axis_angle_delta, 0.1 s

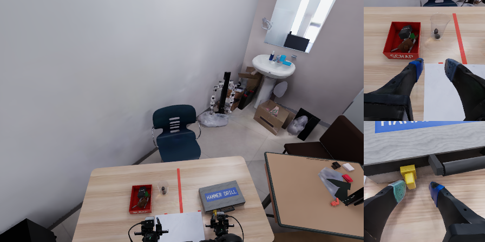R 259 -214 29, 85 -7 -53, -7 -100 2, 35. L 215 164 201, 88 -1 -48, -1 -100 1, 33. Camera -103 26 1256, 70 -5 -71, -8 -100 -1

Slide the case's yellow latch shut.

right position: -2.1 0.7 1.3; rotation: 0.42 -0.89 -0.19 0.5; gripper: 3.6
left position: 0.0 0.0 0.0; gripper: 3.5
